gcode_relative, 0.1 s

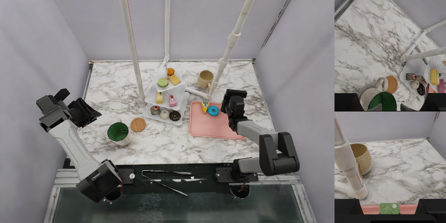R 366 -295 80, 89 -12 -44, -13 -99 -1, 26. L 210 344 243, 68 -23 -69, 31 -77 56, 32. Camera -167 42 961, 49 -1 -87, -1 -100 0

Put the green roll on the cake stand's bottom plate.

T1 G91 G1 X1.0 Y1.8 Z1.6 A-0.1 B0.0 C0.8 S19.2
T2 G91 G1 X0.0 Y0.0 Z0.0 A0.0 B0.0 C0.0 S32.3
